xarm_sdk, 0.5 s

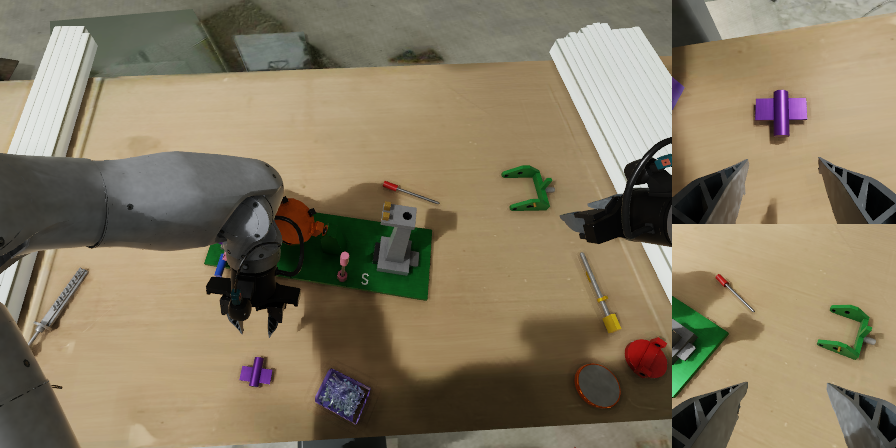R 371 -360 235, 54 19 -82, 34 -94 0, 50. L 263 139 77, -48 9 -87, 18 98 0, 44. Camera 101 15 757, 46 -2 -89, -5 -100 0
right.set_servo_cartesian([370.8, -360.0, 234.6, 179.7, -34.9, 19.8])
right.set_gripper_position(514)
left.set_servo_cartesian([263.1, 138.7, 76.9, -179.9, -29.0, 169.4])
left.set_gripper_position(457)

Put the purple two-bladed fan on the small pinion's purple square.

right.set_servo_cartesian([370.6, -359.9, 234.6, 179.8, -34.9, 19.8])
left.set_servo_cartesian([255.8, 138.5, 64.2, -180.1, -29.2, 169.6])
left.set_gripper_position(462)
